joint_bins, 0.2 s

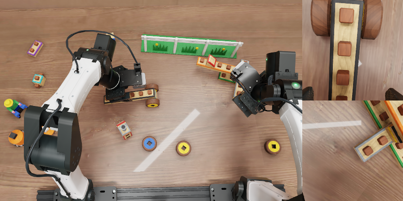R joints -5 76 63 -59 -7 -45, 294 -262 167, 36 4 -93, 62 -76 20, 78. L joints -12 107 79 -58 24 73, 338 108 94, -2 -44 -90, -100 -7 5, 58. Camera 20 38 903, 33 -1 -94, -2 -100 0

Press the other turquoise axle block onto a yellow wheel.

128 128 128 128 128 128 212 137 131 137 121 121 120 158
